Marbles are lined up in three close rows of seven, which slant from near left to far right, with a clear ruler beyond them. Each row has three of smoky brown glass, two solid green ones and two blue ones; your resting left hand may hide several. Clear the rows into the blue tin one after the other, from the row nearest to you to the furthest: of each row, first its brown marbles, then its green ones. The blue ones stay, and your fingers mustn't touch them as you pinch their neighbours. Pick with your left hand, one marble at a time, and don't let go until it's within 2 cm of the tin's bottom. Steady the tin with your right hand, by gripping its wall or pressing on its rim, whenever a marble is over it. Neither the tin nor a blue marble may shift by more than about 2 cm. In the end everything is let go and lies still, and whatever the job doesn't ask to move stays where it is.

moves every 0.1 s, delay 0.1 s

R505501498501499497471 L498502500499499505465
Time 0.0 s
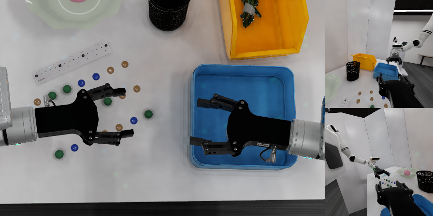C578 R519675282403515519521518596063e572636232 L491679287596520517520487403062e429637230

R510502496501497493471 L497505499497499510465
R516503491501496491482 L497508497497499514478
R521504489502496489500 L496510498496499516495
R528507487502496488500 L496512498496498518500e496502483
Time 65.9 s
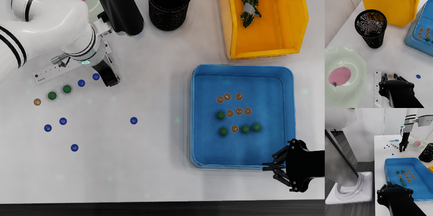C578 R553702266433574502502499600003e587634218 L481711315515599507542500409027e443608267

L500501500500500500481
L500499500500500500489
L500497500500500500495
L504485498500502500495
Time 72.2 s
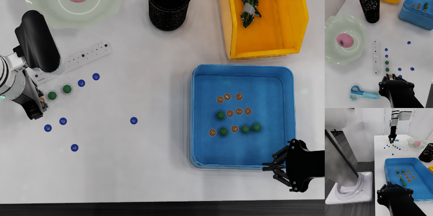C578 R553702266433574502502499600003e587634218 L450704297510599505540500408013e408603258

L558461499503508498490
L560466499503508499490
L566473497503509498490e537501520
L569477497504509498490e543504518
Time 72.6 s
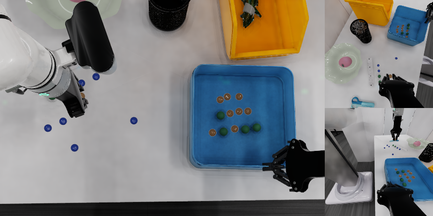C578 R553702266433574502502499600003e587634218 L474689296513599507532503405013e417598265

L570485494503509498490
L573489494503510498490
L571500495503509498490
L572509494503509498490
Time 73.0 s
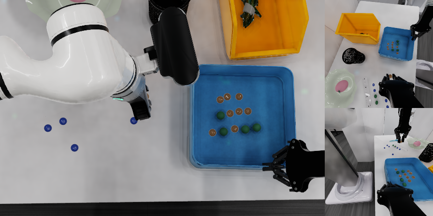C578 R553702266433574502502499600003e587634218 L502684294517598510520507402013e437600270

L563527493503508498490
L556542492503509498490e552522484
L535549493502508499490
L522548492502506499490
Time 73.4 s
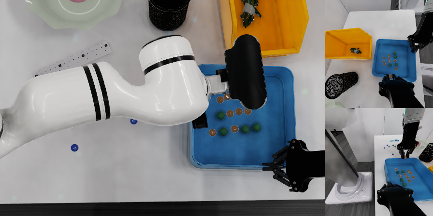C578 R553702266433574502502499600003e587634218 L526696293521597512509511401013e457605267

L509537496502505499490
L505526495501505499490
L502513498
L501504498
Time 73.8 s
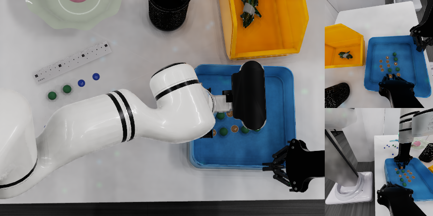C578 R553702266433574502502499600003e587634218 L529710292523596513502513401013e463611261

hold
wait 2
L500499500500500500515
L500498500500500500515
L499486500499498500512
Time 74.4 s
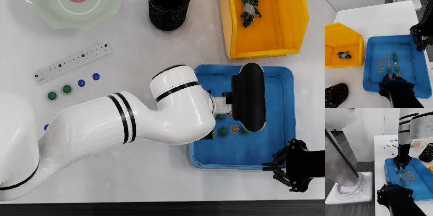C578 R553702266433574502502499600003e587634218 L530710291524596513502513401025e463611262

L497474501499496501500
L487459505499494501500
L476448507498493502500e474468523
L457455513498492503500e462470521
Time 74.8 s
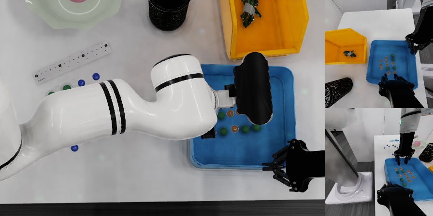C578 R553702266433574502502499600003e587634218 L527698290522597511508510401027e458607266

L445465515498492503500
L435483515497491503500
L433493515497490502500
L432504514497490503500
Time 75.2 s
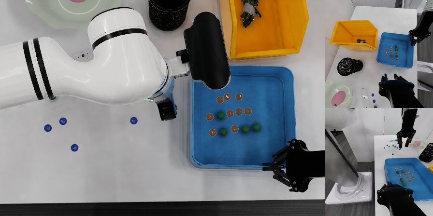C578 R553702266433574502502499600003e587634218 L502686296517598509521506402027e439599271

L434510513497490503500
L436518511497490502500
L437523510497491502500e467514483
L441528509496491502500e476516483
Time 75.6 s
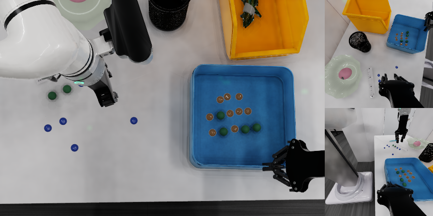C578 R553702266433574502502499600003e587634218 L476692302513599507532503405027e424601267

L447532508497491502500
L466529505498493502500
L481525502498494502500
L495514499498497500500
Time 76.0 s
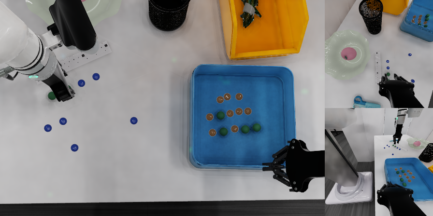C578 R553702266433574502502499600003e587634218 L461703305509599505541501409027e419605263

L499505498
hold
hold
hold
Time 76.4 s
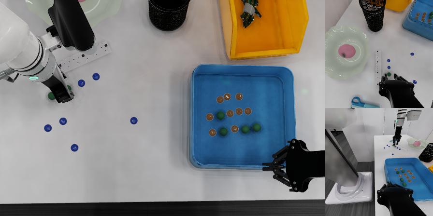C578 R553702266433574502502499600003e587634218 L460706305509600504543500410027e420607263

L500508500
L500516500
L500515499
L500511499
L500506500
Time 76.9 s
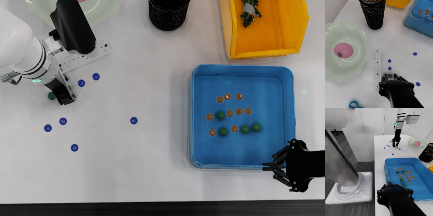C578 R553702266433574502502499600003e587634218 L460710305509599504543499410027e422609262

L499502499
hold
hold
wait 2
L499501500501500500481
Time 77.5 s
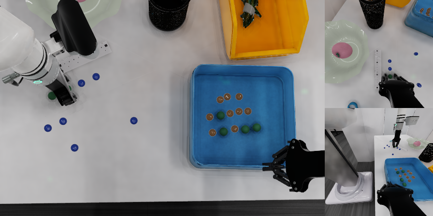C578 R553702266433574502502499600003e587634218 L460711305509599504543499410027e422610262

L500501500501500500481
L499499500500500500489
L500497500500500500494
L505485500501502500494
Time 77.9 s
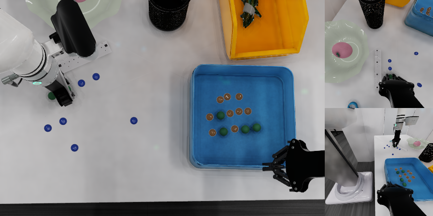C578 R553702266433574502502499600003e587634218 L460711305509599504543500410015e421609262

L511473500503504499494
L528462501505506499490
L542456500505506499490
L557459499506508498490
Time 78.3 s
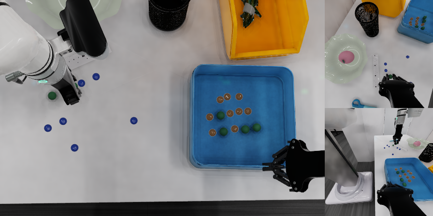C578 R553702266433574502502499600003e587634218 L468699303510599507538503407015e421605264

L560467498506509499490
L568476496506510498490
L572481496506510498490e546503509
L572493494506510498490e552508503
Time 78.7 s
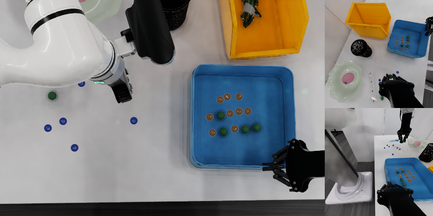C578 R553702266433574502502499600003e587634218 L497686303514598515525511404015e436601269

L573504492506509498490
L566522492506509498490
L561536493506509498490
L540545493504508499490
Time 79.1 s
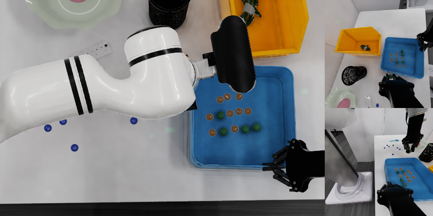C578 R553702266433574502502499600003e587634218 L522694301518596522515520403015e455606267

L527546493504508498490
L511536495504506498490
L507525495503505498490
L504512498501503499490e502501498
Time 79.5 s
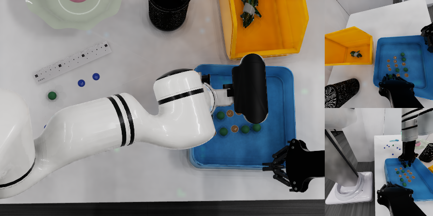C578 R553702266433574502502499600003e587634218 L529709300523594526506525403015e463612261

L502504498e502497502
L503498500
hold
hold
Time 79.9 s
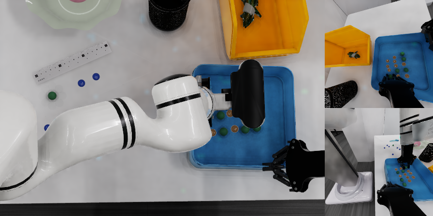C578 R553702266433574502502499600003e587634218 L529710299523594525505525403015e463612261

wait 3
L500499500500500500514
L500499500500500500513
L499485500499498500510
L497472500498496501500
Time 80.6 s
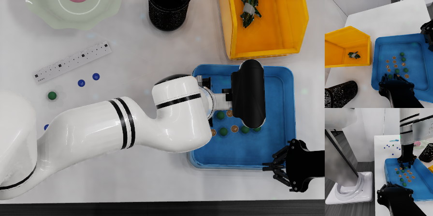C578 R553702266433574502502499600003e587634218 L529708298523594524506524403027e461609263

L484456503497495501500e481472521
L471446502496494501500e469466524
L451454507496493502500
L439466507496492502500
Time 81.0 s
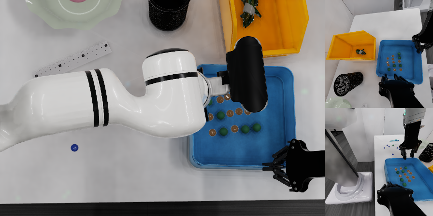C578 R553702266433574502502499600003e587634218 L522691298521596521512519402027e453602269

L429483505495490502500
L428493505494490502500
L426504503494490502500
L429510503494490502500e451509482
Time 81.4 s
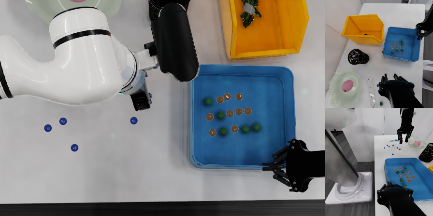C578 R553702266433574502502499600003e587634218 L491685300515598515525511404027e430598269

L430518501494491502500e458514479
L433524500494491501500
L438530500494491501500
L444534501495491501500
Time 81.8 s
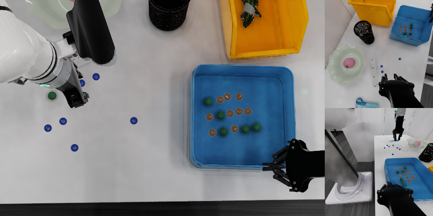C578 R553702266433574502502499600003e587634218 L463694301511599508535504406027e415602263

L464533499496493501500
L480530498496494501500
L497516498498498500500
L501505497
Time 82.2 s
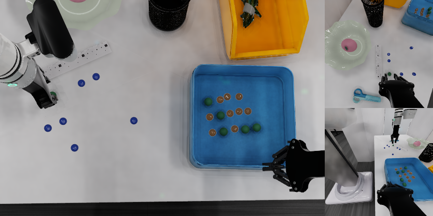C578 R553702266433574502502499600003e587634218 L453705302509600505542501409027e412605260

hold
hold
hold
L500509499
L501518499
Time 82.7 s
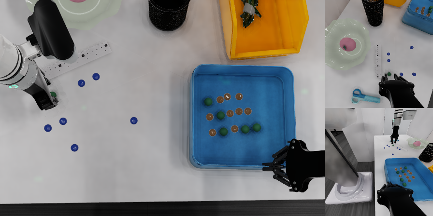C578 R553702266433574502502499600003e587634218 L453706302509599505542501409027e413606259

L500517499
L501511499
L500505500
hold
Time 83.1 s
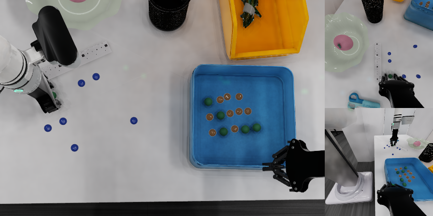C578 R553702266433574502502499600003e587634218 L453711301509600504542500409027e415609259

hold
hold
L500500500500500499481
L500501500500500499481
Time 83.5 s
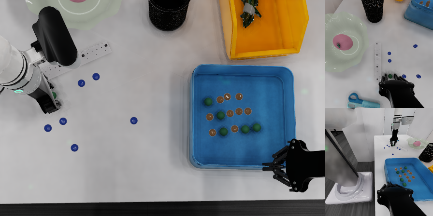C578 R553702266433574502502499600003e587634218 L453711301509600504542500409023e415609259

L500499500500499500490
L500497501500499500494
L507486499499498499494
L514475497499497498494
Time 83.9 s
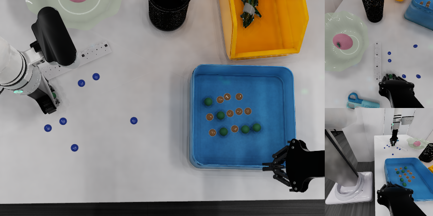C578 R553702266433574502502499600003e587634218 L454710300509600503544499410015e415608259

L535467494500496496490
L549466490499495496490
L560469488499496496490
L564475486499495495490
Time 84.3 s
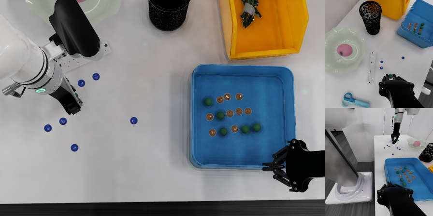C578 R553702266433574502502499600003e587634218 L472696296514599503553495415015e419605263

L567480485498495495490e534508510
L568484485498494495490e539510509
L570490482498494494490
L570493482498494494490
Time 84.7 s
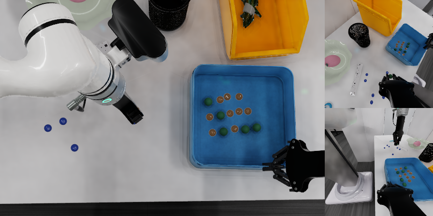C578 R553702266433574502502499600003e587634218 L499690290521598502561489422015e434607266

L570499483498494495490
L571503482499495495490
L568515482498495495490
L565526483498495494490
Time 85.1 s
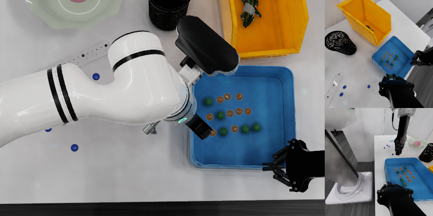C578 R553702266433574502502499600003e587634218 L524691284527596503568483428015e450609266

L547535485498494495490
L533539487498495496490
L516533493499496497490
L509521497499496496490
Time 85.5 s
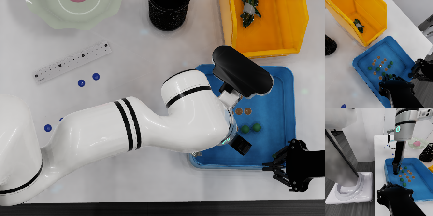C578 R553702266433574502502499600003e587634218 L540706279532595503572477435015e464613260

L502510500499497498490
L501502500
L502499500
hold
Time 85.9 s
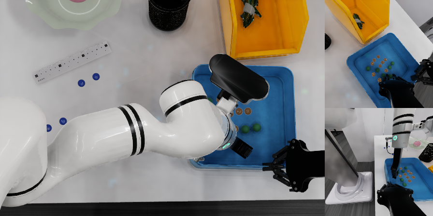C578 R553702266433574502502499600003e587634218 L541710279534594503574475437015e466612259

hold
hold
L500499500500500500514
L500498500500500500513
L500487500503506499510
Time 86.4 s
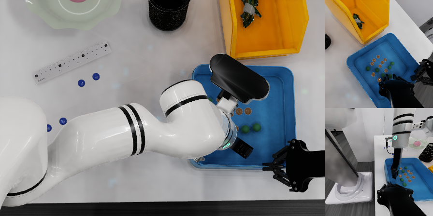C578 R553702266433574502502499600003e587634218 L542710279534594503574475437021e465612260

L499476500506512498500
L489462503509515498500e470475523
L481451504511517498500e461467526
L467451507513519497500
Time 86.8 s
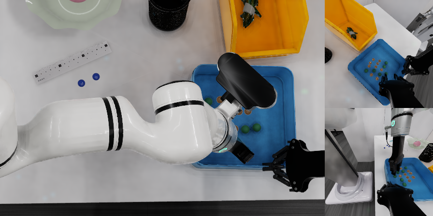C578 R553702266433574502502499600003e587634218 L540694277540592505556480420027e454605267

L454458507513519497500
L447475507512518498500
L451485507512517498500
L461494504509514498500
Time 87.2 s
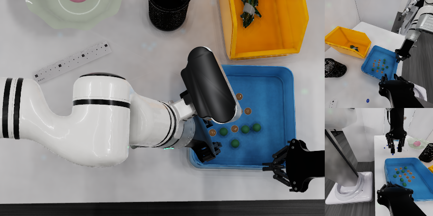C578 R553702266433574502502499600003e587634218 L524682278546589508532492405027e435597271

L471497503507512498500e463500488
L484499501504506499500e480504492
L495500500
hold
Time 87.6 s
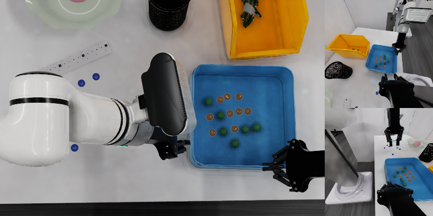C578 R553702266433574502502499600003e587634218 L514681279549587509518500402027e422595268

hold
hold
R500499500500500500532
R500499501500500500532
R505487501500500500523
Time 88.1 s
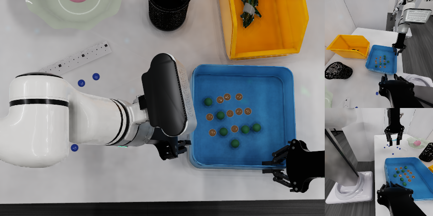C578 R553702266433575502502500600027e588633218 L514681279549587509518500402027e422595268

R511475501500500500506
R522465501
R528461501
R517467502
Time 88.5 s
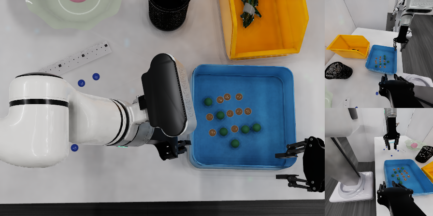C578 R559692265433575502503500600032e591632218 L514681279549587509518500402027e422595268

R503473501
R498485500e509494498
R499494501e508495498
R501498500
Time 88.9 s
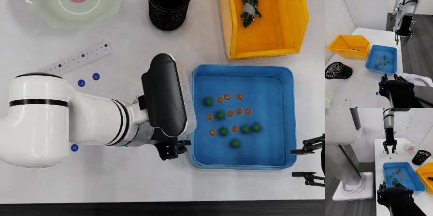C578 R561683266434575501502500600032e596629218 L514681279549587509518500402027e422595268

hold
hold
hold
hold
hold
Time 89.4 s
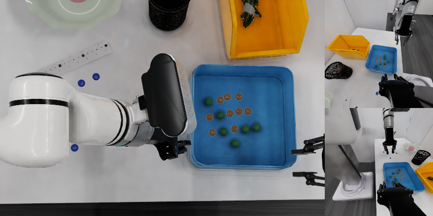C578 R561683266433575502502500600032e596628218 L514681279549587509518500402027e422595268

hold
hold
hold
hold
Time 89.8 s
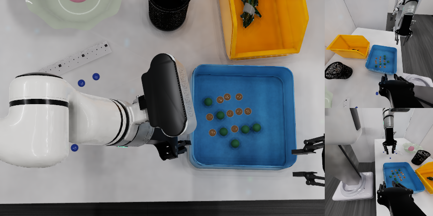C578 R561683266433575502502500600032e596628218 L514681279549587509518500402027e422595268

hold
hold
hold
hold
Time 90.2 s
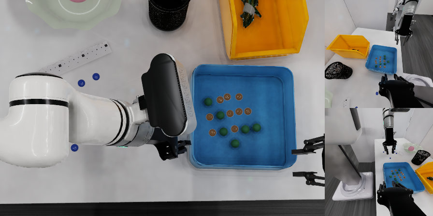C578 R561683266433575502502500600032e596628218 L514681279549587509518500402027e422595268

hold
hold
hold
hold
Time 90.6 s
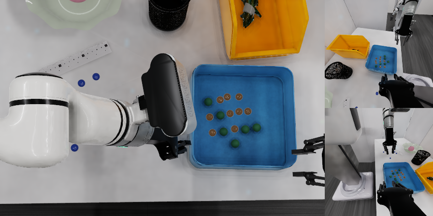C578 R561683266433575502502500600032e596628218 L514681279549587509518500402027e422595268

done
